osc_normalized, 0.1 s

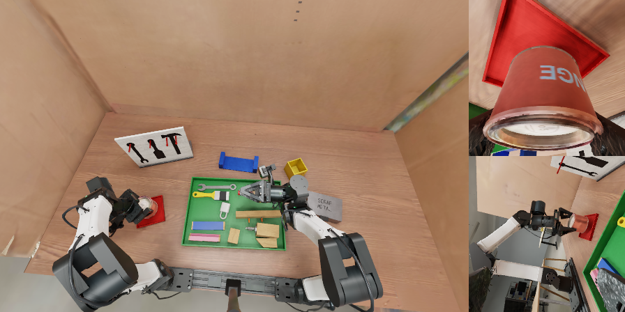R 291 -8 214, -3 100 -1, 26 0 -97, 96. L 245 385 77, 28 -19 -94, 64 77 3, 78. Camera 62 10 881, 48 3 -87, 8 -100 1

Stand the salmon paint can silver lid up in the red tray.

[0.000, 0.000, 0.000, 0.000, 0.000, 0.000, -1.00, -0.002, -0.002, -0.018, 0.000, 0.000, 0.000, 0.23]
